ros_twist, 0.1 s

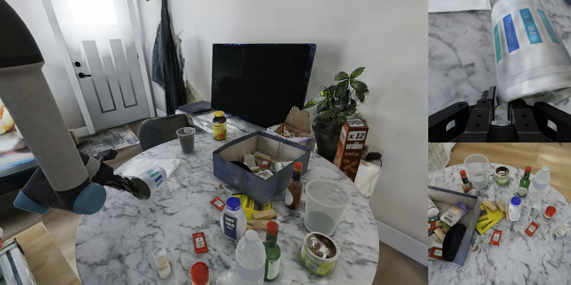R 400 210 64, 58 -20 -79, 17 -92 36, 12. Camera 150 -422 551, 67 59 -46, 64 -77 -5

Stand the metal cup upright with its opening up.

twist: {linear: {x: 0.000, y: -0.002, z: 0.010}, angular: {x: 0.07, y: 0.10, z: -0.09}}
gripper: {position: 0.000}
